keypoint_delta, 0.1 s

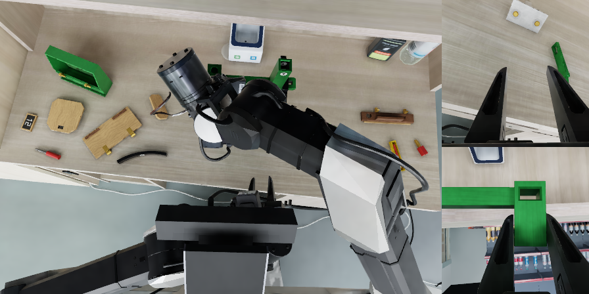R -13 545 265, -1 70 71, -100 -5 3, 26. L 96 733 90, 10 34 94, 92 -38 4, 34. Camera 830, 0 97 23, 100 0 0

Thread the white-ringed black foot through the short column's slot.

R464540488455483516508479515 L449507487500506499504530485
